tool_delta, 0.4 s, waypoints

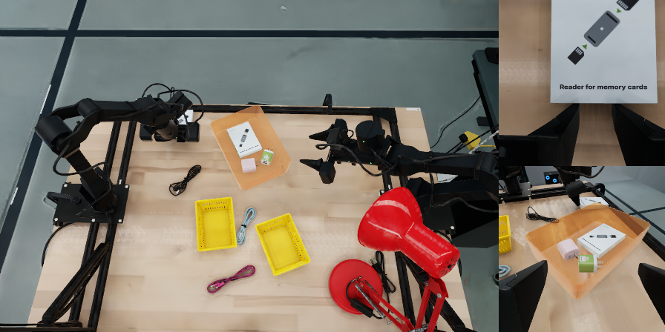R 173 870 472, -86 40 33, 35 0 94, 79. L -251 996 581, 2 96 26, 100 -1 -4, 27. Camera 1023, 0 90 43, 100 0 0

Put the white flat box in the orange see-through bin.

R500500500500500500501 L523499463500493499499
